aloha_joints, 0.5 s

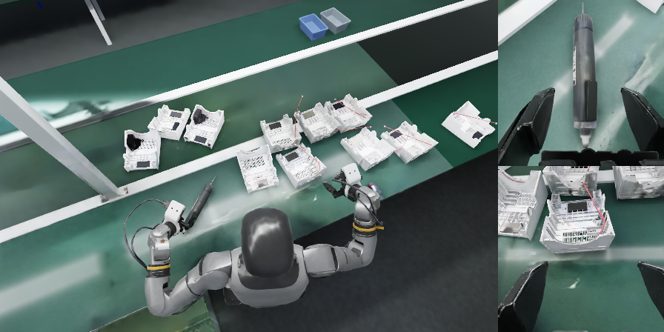R joints -12 -52 -33 -18 18 72 58, 298 -277 164, 72 31 -62, 36 -93 -5, 82. L joints 28 58 43 -31 -39 50 -45, 218 270 101, 67 -34 -66, -46 -89 -2, 62. Camera -120 49 1053, 48 -2 -87, -5 -100 -1
[0.495, 1.005, 0.743, -0.534, -0.683, 0.868, -0.782, 0.75, -0.216, -0.901, -0.567, -0.323, 0.310, 1.264, 1.017, 1.00]

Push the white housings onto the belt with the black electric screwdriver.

done
